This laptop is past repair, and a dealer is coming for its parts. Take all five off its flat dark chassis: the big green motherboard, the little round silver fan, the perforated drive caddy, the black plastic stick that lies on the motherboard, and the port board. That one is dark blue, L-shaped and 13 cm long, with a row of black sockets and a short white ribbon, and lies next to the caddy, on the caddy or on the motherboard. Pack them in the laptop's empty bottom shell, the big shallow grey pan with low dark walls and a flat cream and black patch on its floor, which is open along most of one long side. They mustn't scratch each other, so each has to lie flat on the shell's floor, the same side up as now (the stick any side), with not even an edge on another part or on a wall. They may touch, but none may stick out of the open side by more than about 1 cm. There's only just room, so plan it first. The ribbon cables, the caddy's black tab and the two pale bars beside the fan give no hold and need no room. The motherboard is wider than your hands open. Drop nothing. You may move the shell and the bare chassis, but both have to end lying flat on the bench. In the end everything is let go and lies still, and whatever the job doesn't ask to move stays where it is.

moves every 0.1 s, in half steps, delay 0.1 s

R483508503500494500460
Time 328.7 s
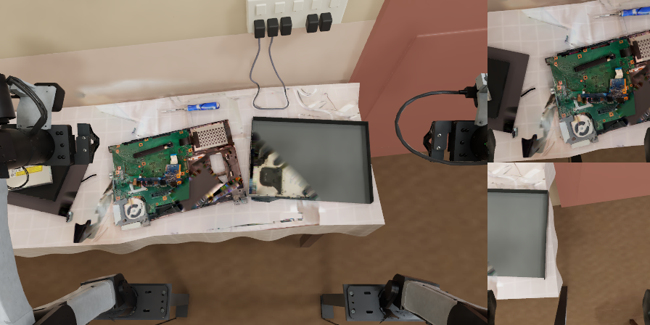C569 R591649317501589545600500499098 L416649316503588548600497500098

R465516503502490500460
R440528506502482502460
R423530505505478503479
R423524509510480502488
R422524511512480502500
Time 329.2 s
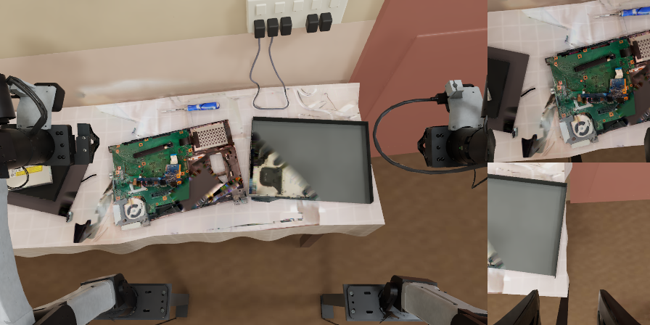C569 R582656317495590543599501510039 L416649316503588548600497500098

R424522513511482504500
R421524514511480504500
R444514513509488504500
R442514513509488504500
R436516513511486504500
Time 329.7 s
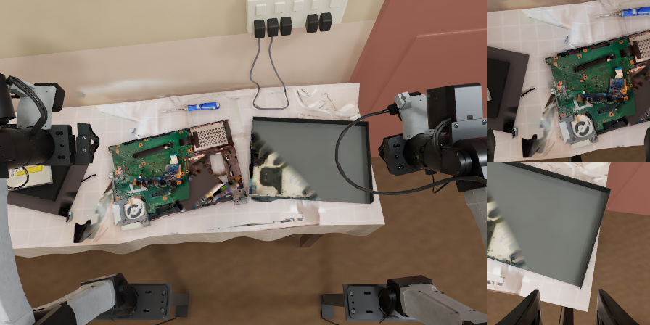C569 R567662318487589543597502525038 L416649316503588548600497500098

R420526512509480504500
R441516510509486504500
R442514515509486506500
R436518515509484506500
R420530514507480506500
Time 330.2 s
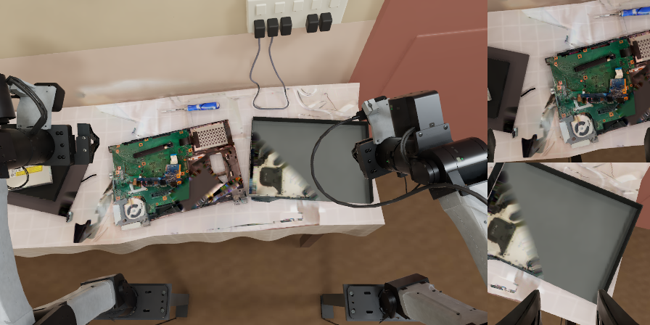C569 R554667320480587544593502537038 L416649316503588548600497500098

R436526513505484503500
R438526516505486503500
R431526516507484506500
R418532514507478506500
R436526513505484505500
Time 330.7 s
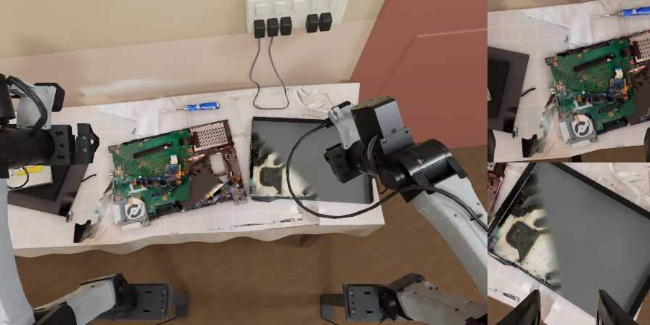C569 R541674321473586543587502550038 L416649316503588548600497500098

R436524515505484505500
R427524516507482506500
R414532513505476505500
R431528508503480505500
R431526508505480505500
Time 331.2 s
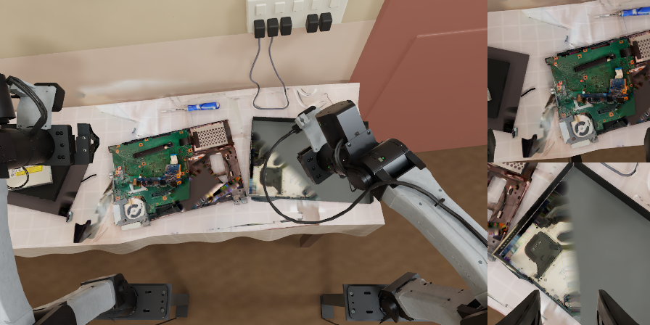C569 R528680322468585541580502560038 L416649316503588548600497500098

R425524507507476506500
R409530506507472506500
R428524504503476505500
R426516503505476505500
R418506501507474507500
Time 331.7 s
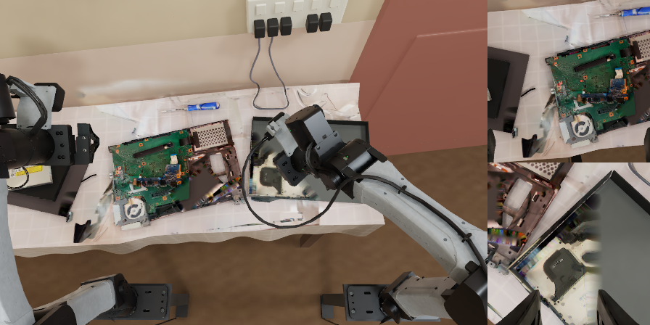C569 R515687323462585537572501570038 L416649316503588548600497500098

R398504499508470510500
R416496501506474509500
R416492501508474510500
R412490502508474510500
R394494499508468510500
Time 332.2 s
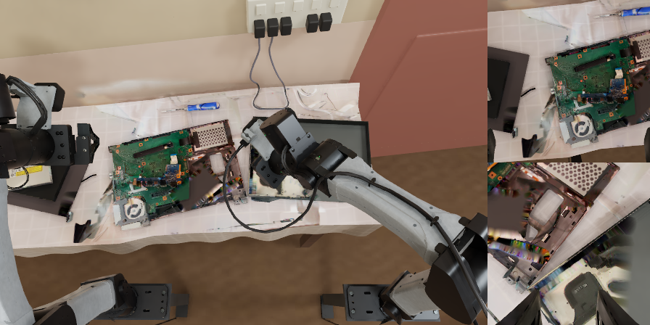C569 R502691323456584533561501579038 L416649316503588548600497500098

R415496497507474507500
R417498495505474507500
R415498495507472507500
R399498495506468509500
R418500491505472507500
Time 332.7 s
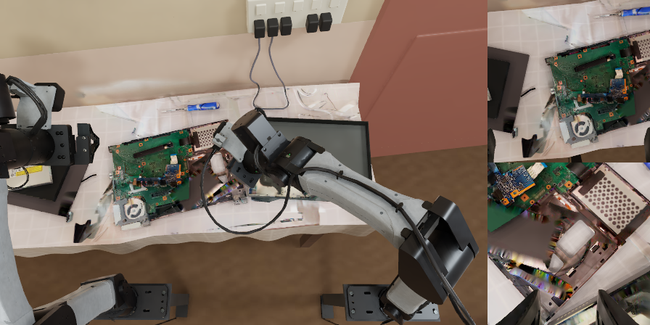C569 R487693322450582528549500587038 L416649316503588548600497500098

R418500489505472507500
R414500490505472507500
R398502489505468507500
R419504487503474507500
R424506484503472505500
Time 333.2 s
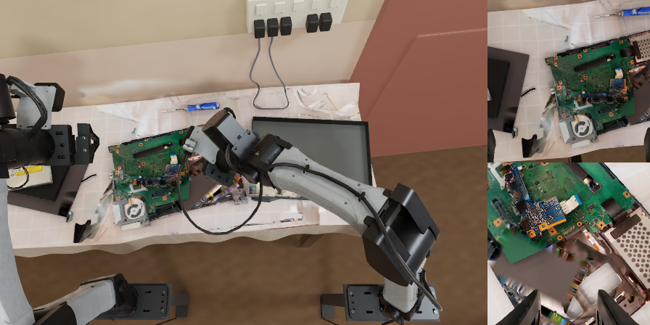C569 R471695322444580522535498594038 L416649316503588548600497500098

R421508486501470504500
R403508486503466505500
R426510481502472502500
R430516473500472500500
R428518475498470500500
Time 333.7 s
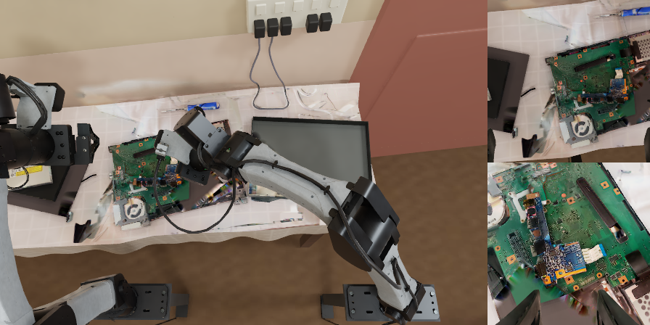C569 R456696322439578516520496598038 L416649316503588548600497500098

R412516480500468502500
R433520476498472500500
R451534471495474495500
R463540472493478493500
R462542478495480495500
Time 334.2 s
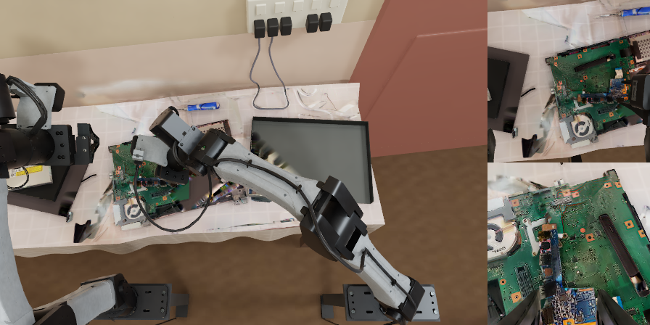C569 R442698321436577509507494600038 L416649316503588548600497500098

R468546475493482493500
R475540474493484494500
R482528476493486494500
R493526476493490494500
R496524479493492494500
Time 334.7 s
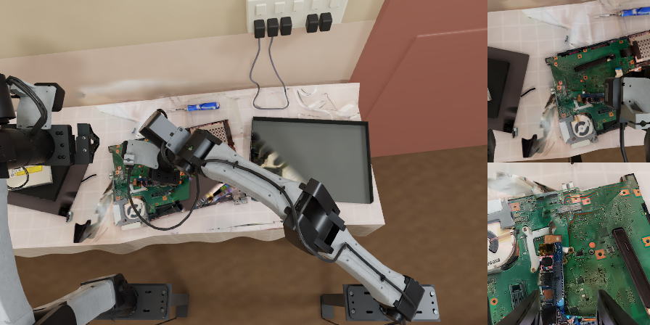C569 R437704321437578505501494600038 L416649316503588548600497500098

R497530477493492494500
R496534479493492494500
R494534480493492496500
R494530480495494497500
R493520482494494499500
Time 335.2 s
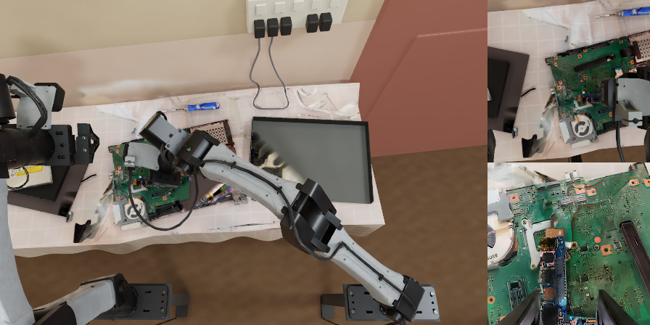C569 R437707321439579504500495600038 L416649316503588548600497500098

R493514482496494499500
R493514482496494499500
R493514482496494499500
R493514482496494499500
R493514482496494499500
R495514485496494499500
R496512489
R499506496
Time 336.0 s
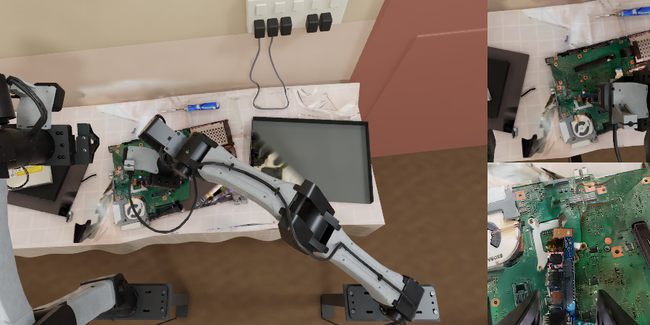C569 R437709319440580501498497600038 L416649316503588548600497500098

hold
R500496500
R500496500
R500496500
R500496500
R500496500
R500496500
R500496500
R500496500
R500496500
R500496500
R500496500
R500496502
R500496502
R500496502
hold
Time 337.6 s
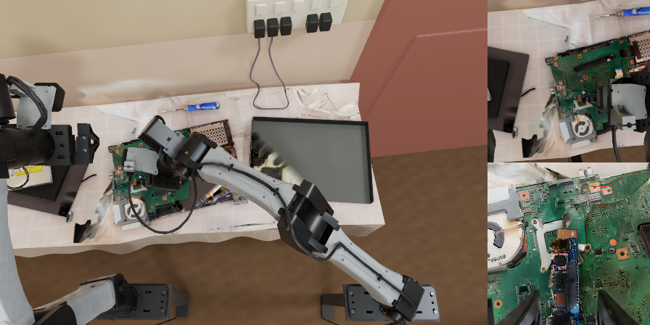C569 R436709318440580500497497600038 L416649316503588548600497500098

R502504500
R502504500
R502514500
R502524500496500497500
R504532501
R502534500497500495500
R504534503
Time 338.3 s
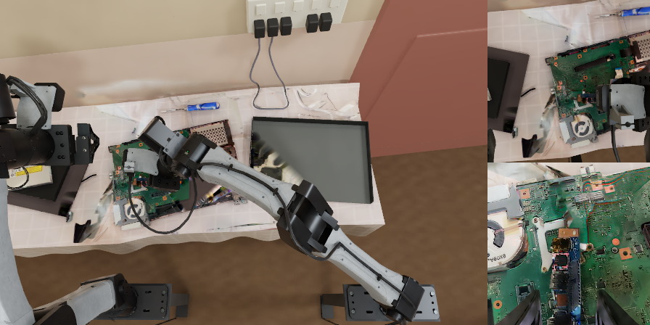C569 R436711318440580499496498600038 L416649316503588548600497500098

R502528502
R502524502498500498500
R502524502
R502530502499500496500
R502526502
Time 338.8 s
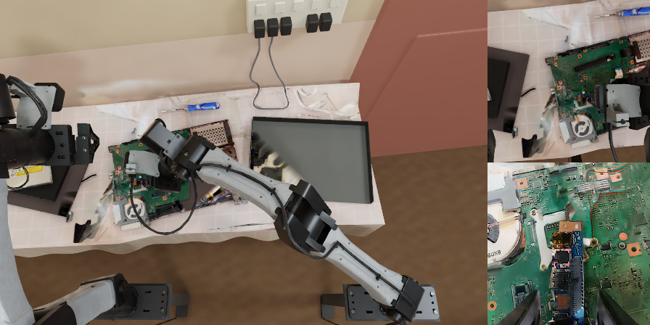C569 R436714318441581498496499600038 L416649316503588548600497500098

R502520502
R501510504
R501502504
R501502504
R502504502
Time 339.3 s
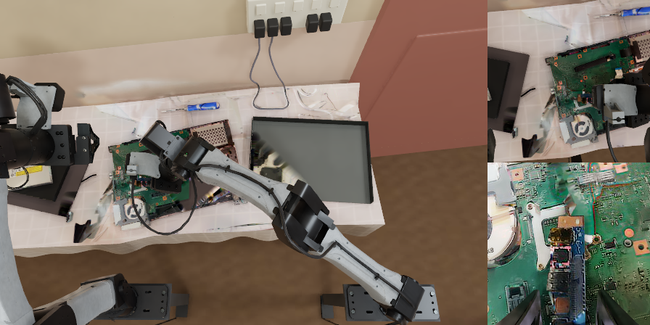C569 R436717318442582498496500600038 L416649316503588548600497500098

R502504502
R502504502
R504504503
R504504503
R502504502
R502504502
R504504503
R504504503
R504504503
R502504502
R504504503
R504504503
R502504502
R502504502
R502504502
R504504503
R504504503
R504504503
R504504503
R504504503
R502506502
R502508502
R504508503
R504508503
R502508502
R502508502
R502508502
R502508502
R502508502
R502508502
R502508502
R502508502
R502508502
R502508502
R502506502
R502506502
R502506502
R502506502
R502506502
R502506502
R504506503
R502506502
R502506502
R502504502
R502504502
R502504502
R502504502
R502502502
R502504502
R502502502500502500462
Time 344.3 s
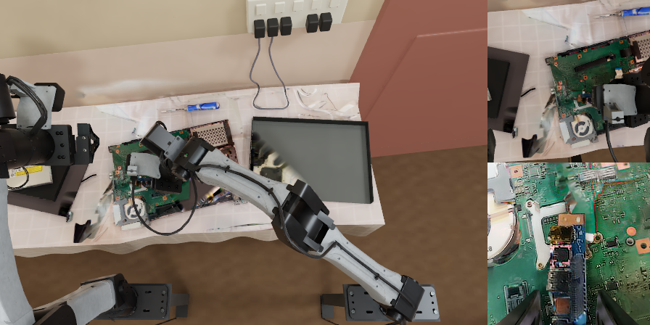C569 R437717318442582498496500600038 L416649316503588548600497500098

R502502502500502500462
R502502502500502500482
R504504503500502498482
R504504503500502498482
R504504503
R504504501
R504502503
R504504503
R504502503
R504502503
R504502503
R504504503
R504502503
R504502503
R504502503
R504502503
R504502503
R504502503
R504502503
R504504503
R504502501
R504502503
R504504501
R504502503
R504504503
R502484502502502502490
R499464504503502505490
R513428509506506509490
R525390515509512516490
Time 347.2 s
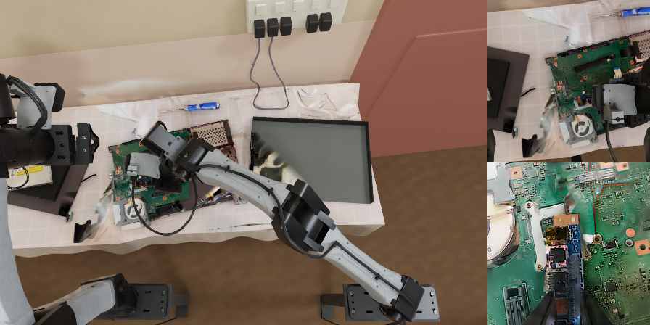C569 R436717318442581498496499600018 L416649316503588548600497500098

R551392521509524514490
R559394531510532518490
R562408545512538519490
R565426552512542519490
R567436553511542517490
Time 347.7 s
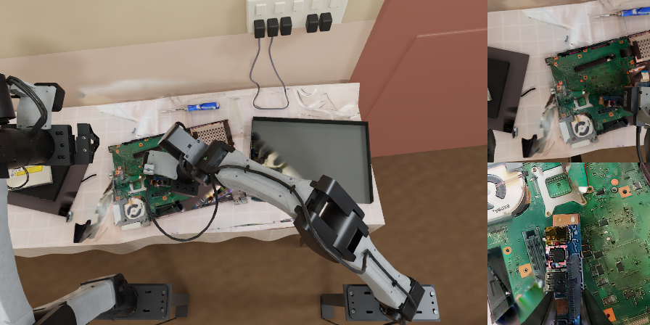C569 R450711317443582505509499600018 L416649316503588548600497500098

R566440546509542516490
R566436546511542517490
R568434547511542517490
R568434547511542517490
R570438547511542517490
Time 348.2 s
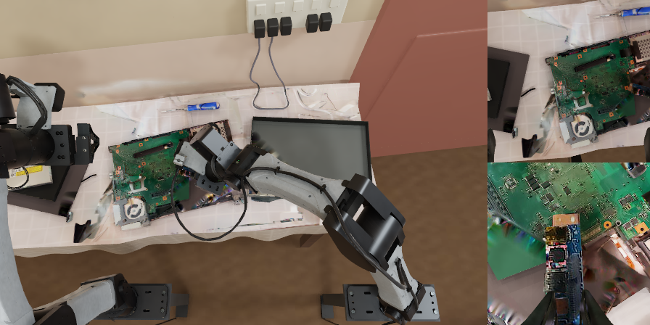C569 R467711321447583519532498595018 L416649316503588548600497500098

R574442546509542514490
R575446544509540514490
R575446542510542512490
R577448540510542512490
R575450540510542512490
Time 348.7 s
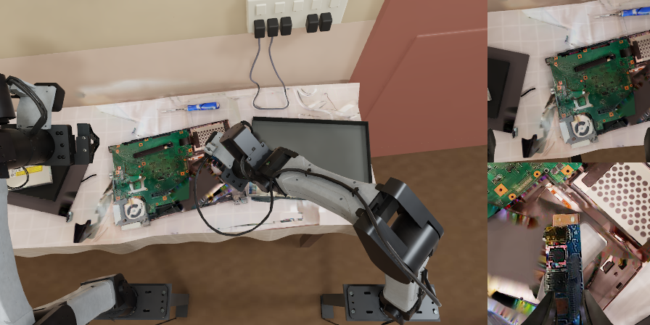C569 R484710326453582531553498585018 L416649316503588548600497500098

R579452541510542512490
R581454541510542510490
R582456539508542510490
R582456539508542510490
R584458538508542510490
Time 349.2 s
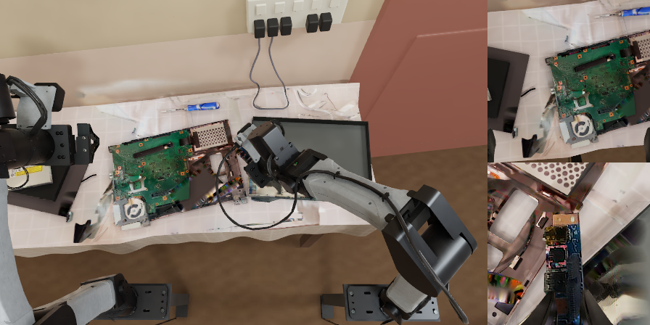C569 R499709330461583540570498572018 L416649316503588548600497500098

R585460536509540508490
R585462534509540508490
R587462534509540506490
R587464532509540506490
R589466533509542506490
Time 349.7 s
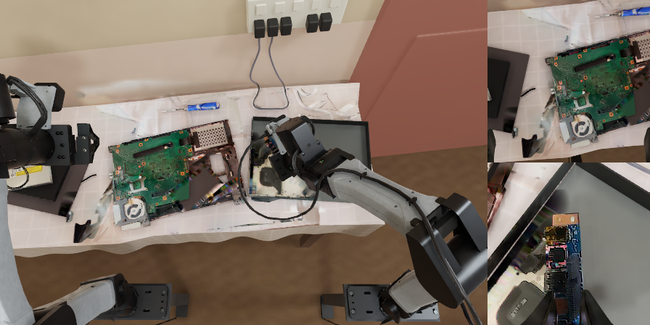C569 R518708335472583549586499551018 L416649316503588548600497500098

R592468531509542506490
R590470529507540504490
R592470527507540504490
R592470527507540504490
R593474523506540501490
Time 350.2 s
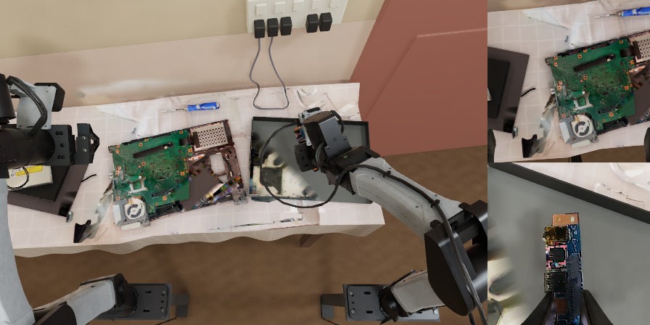C569 R535707340484582554596499530018 L416649316503588548600497500098

R596474522506540501490
R596476522504540501490
R594476519504540501490
R582488517506536501490
R569494514506530499490
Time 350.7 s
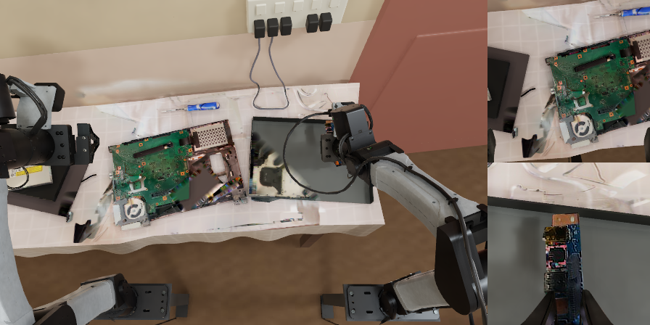C569 R553707344497583555600499506018 L416649316503588548600497500098

R554500513506524499490
R544500515508520500490
R537500518508518500490
R525506515508514500490
R518508514508510500490
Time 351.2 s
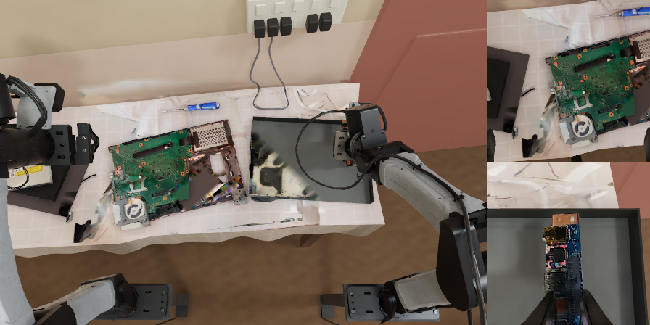C569 R561709345504583555600498495018 L416649316503588548600497500098

R510508510508508500490
R510506512508506500490
R509504514508506500490
R509504514508506500490
R510498512506506499490
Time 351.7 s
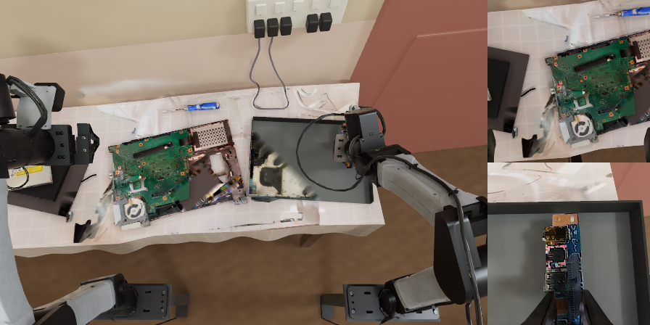C569 R562713345505583555600498494018 L416649316503588548600497500098

R510494512506506499490
R510490512508506500490
R510490512508506500490
R510490510506506499490
R510490510506506499490
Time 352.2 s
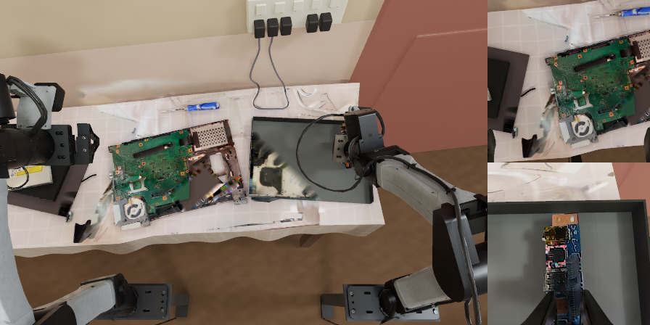C569 R562714345505583555600498494018 L416649316503588548600497500098

R510490510506506499490
R510490510506506499490
R510490510506506499490
R510490510506506499490
R510490510506506499490
R509490508504506501490
R505492505
R504494503
R501494504
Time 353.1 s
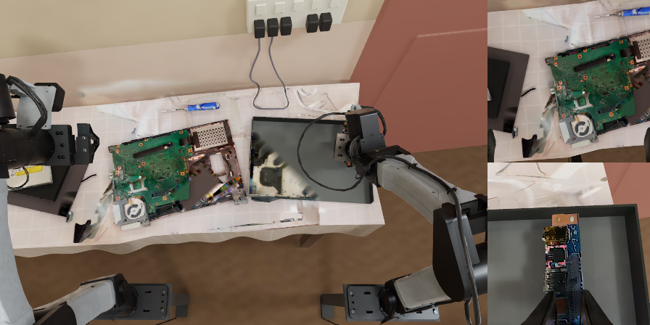C569 R563714346506582557600499491018 L416649316503588548600497500098

R501494504
R499494504
R499494504
R499494504
R499494504
R499494504
R499494504
R499494504
R500494502
R499494504
R499502504
R499510504
R499518504502502500490
R502526502
R502524498
R501524496
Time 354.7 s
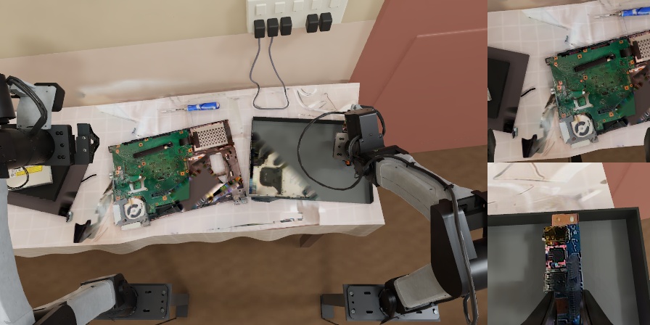C569 R563715347506582557600499490018 L416649316503588548600497500098

R501524496
R501524496
R503528495500502500490
R503528495
R501526494
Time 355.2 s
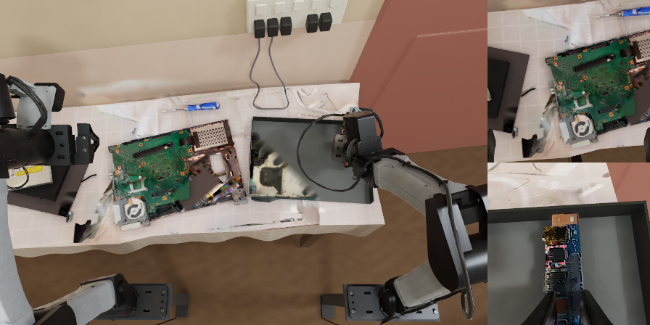C569 R564718347507581558599499489018 L416649316503588548600497500098

R501518494
R501512494
R501510494
R501510494
R502510492
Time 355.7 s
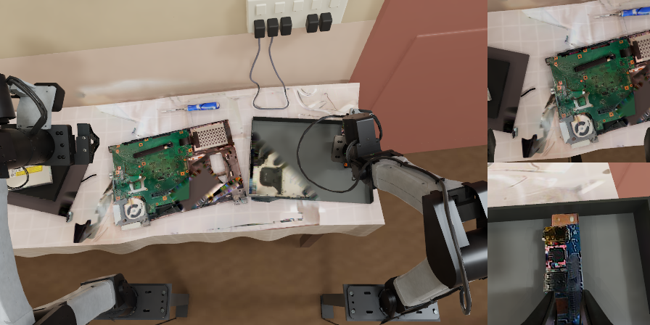C569 R564720347507581559599500489018 L416649316503588548600497500098

R502512492
R502512492
R502512492
R502512492
R502512492
R502510492
R501508494
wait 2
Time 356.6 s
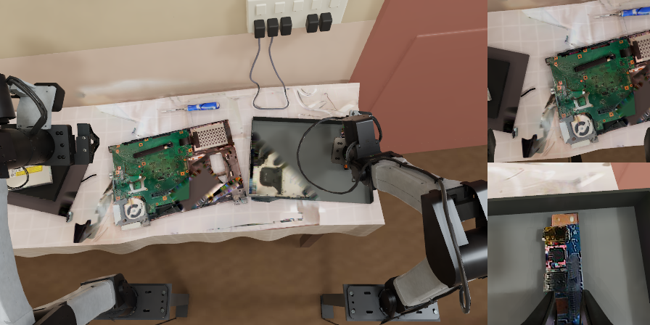C569 R564721347507581558599499489018 L416649316503588548600497500098

hold
R500500498498500498522
R500500498498500498522
R500498498498500500519
hold
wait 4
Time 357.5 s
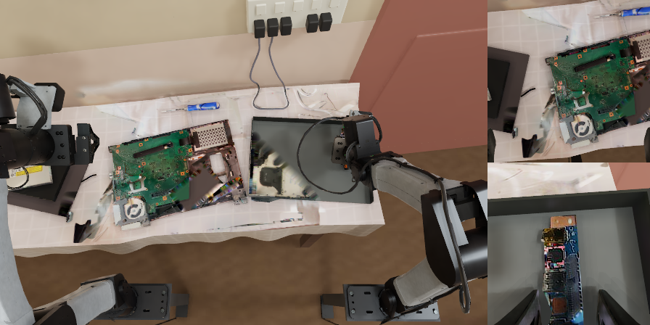C569 R564721347508581558599499489039 L416649316503588548600497500098

hold
R498498502
R495496503
R495496503
R497496504
R497496504
R497496504
R497496504
R497496504
R497496504
R497496504
R497496504
R497496504
R497496504
R499496504
R497496504
R497496504
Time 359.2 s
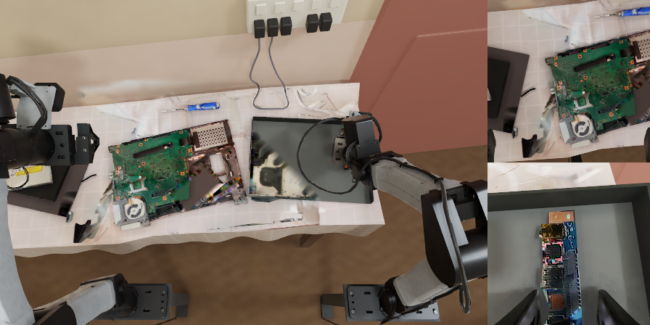C569 R564721346508582557599498488039 L416649316503588548600497500098

R498498502
hold
R497478505508500502500 L497518504495498497460
R496458509514500503500 L494536507491498492460
R483432513519500506500 L489564514482496486460
R470412514523498509500 L487586522477494481481
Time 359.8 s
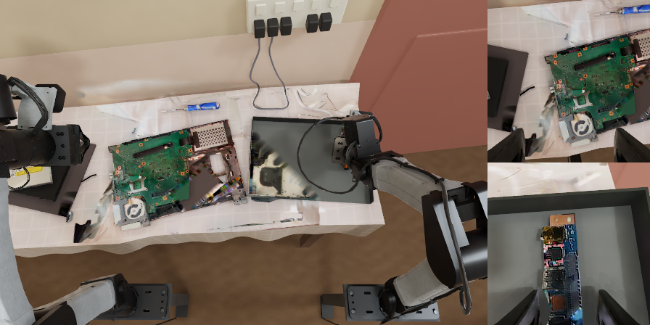C569 R564719347508581558599499488039 L415651316503589546600496501055

R463408513522498511500 L488588526478496479489
R440430504513496509500 L490588527480496479500
R426454495502494509500 L491582525482496478500
R413472486496494507500 L491584525482496478500
R440484486495498505500 L494564519487496483500
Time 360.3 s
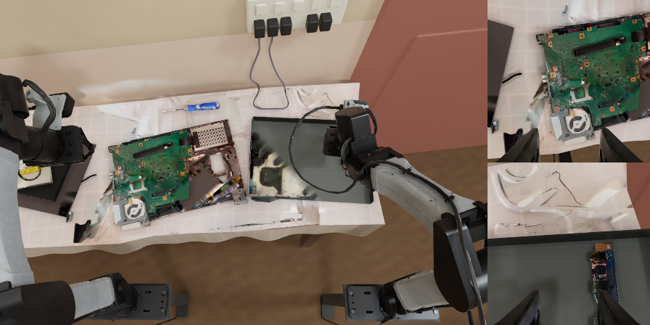C569 R553706348500576565600507493039 L412668320512594531599485508040

R444494484493500505500 L496566520485498483500
R440500484489500504500 L494570519486496481500
R422502484487496505500 L492584521480496478500
R437502487489496504500 L493572513481496482500
R440504484489498504500 L497570514483498482500
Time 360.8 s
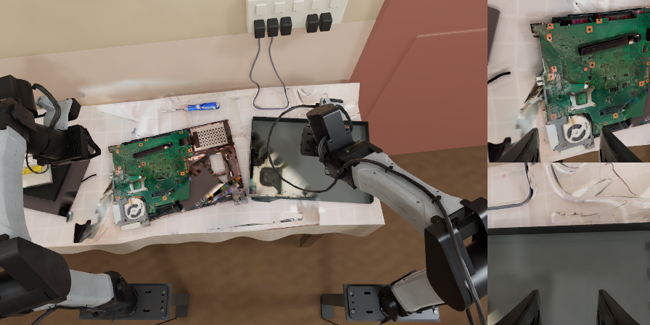C569 R538703346493578562599511497039 L410682323521596521596476513040

R437506481487498503500 L498572512484496480500
R417504479487494505500 L496586511480496478500
R434504484491496504500 L496574507481496482500
R438504483489496504500 L500570502487498485500
R434506482487496505500 L504566501492500488500
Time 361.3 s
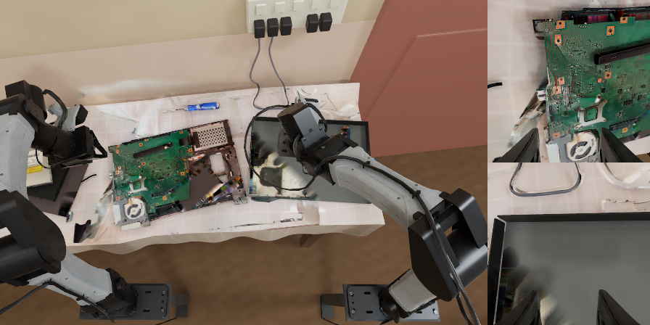C569 R525702345488581558599515500039 L408695327528595512594470519040

R416504481486494507500 L502576498492498488500
R433506480489494506500 L502566500492498488500
R433508478487494505500 L502554498494500491500
R433508480485494503500 L504540499497500493500
R415506478485494505500 L505538495497500493500
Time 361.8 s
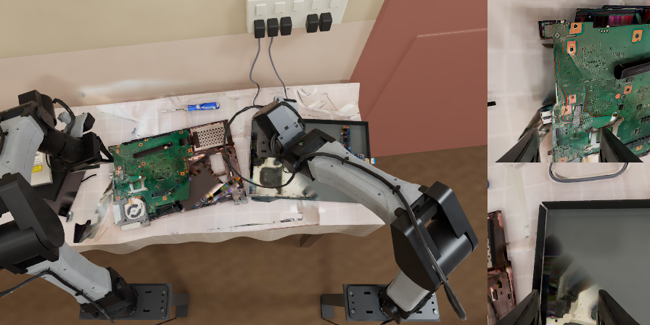C569 R510701342482583552598519502039 L407707328531595509592467521040

R433506478487494503500 L506534491495500493500
R435508476487494503500 L506526491495500493500
R433510476485494503500 L506518491495500493500
R417508479485492505500 L506514491495500493500
R433510476487492503500 L506512489495500493500
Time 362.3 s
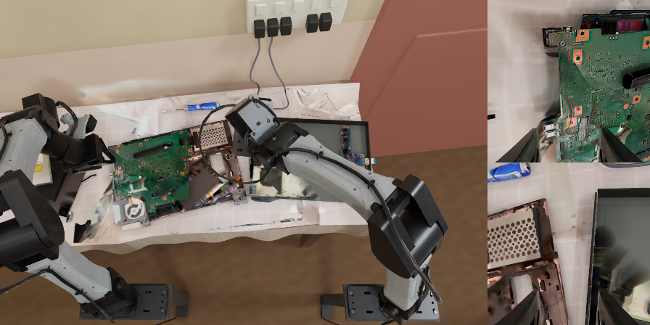C569 R495700341477585547597524505039 L407710328531594510592467521040

R436512475487492503500 L509512487493500493500
R434512474485494503500 L509512486493500493500
R417508477485492505500 L509512486493500493500
R433510476487492503500 L509512486493500493500
R436514473485492501500 L509512486493500493500
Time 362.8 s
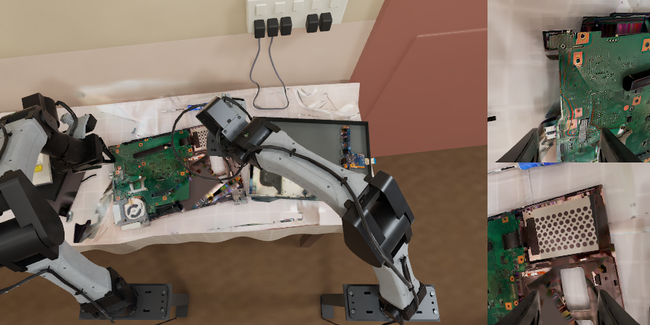C569 R479698339470586541595530508039 L407710329531594511592467520040

R434516474485492501500 L509512486493500493500
R419514477485492503500 L509512486493500493500
R436518473485492501500 L507510487493500493500
R453536472486494499500 L504508489495502495500
R468550475486496497500 L504504491
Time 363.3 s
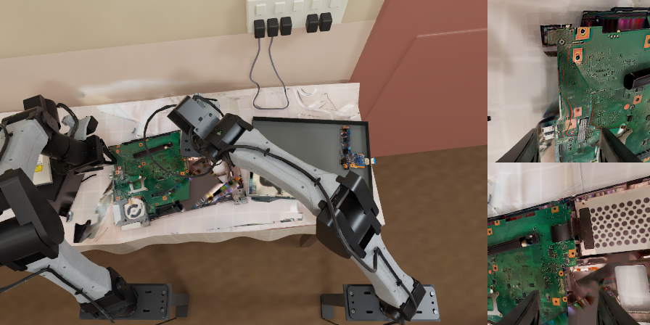C569 R464697337464586535593535511039 L407711328533594510592466521040

R469556481488496498500 L504500493
R469554483490496498500 L504500493
R471542484494494499500 L504500493
R479528485496496499500 L504500493
R486524489 L504500493
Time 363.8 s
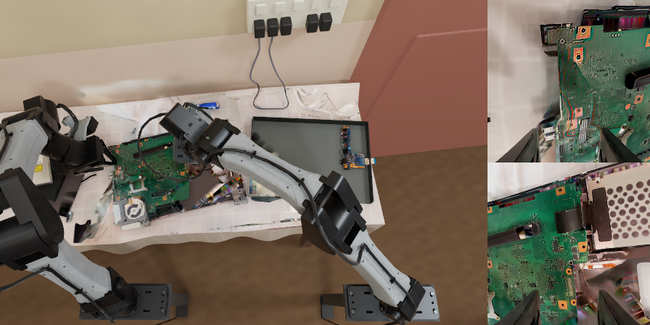C569 R459705334464588529593535510039 L407711328533594509592465521040

R491526494 L504500493
R493530494 L503500495
R493536494
R493544494
R495544493
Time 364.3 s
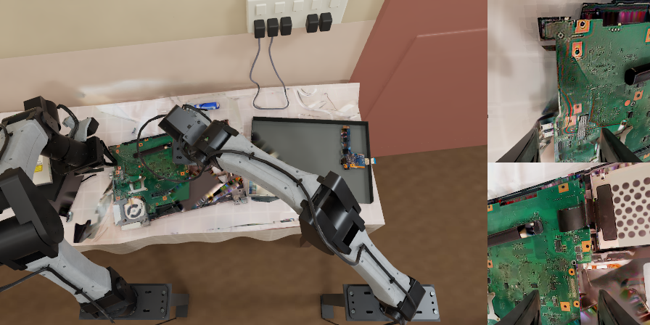C569 R459706334463588529593535510039 L408711327534594508591465521040

R493538494
R495534493
R495528493
R495526493
R496526491
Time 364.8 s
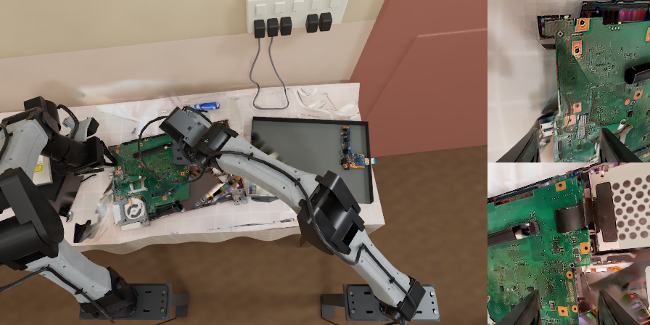C569 R458708334463588530593536510039 L408711327534594508591465521040

R498526491
R498526491
R498526491
R498526491
R496526491
R497522493
R495520493
R495520493
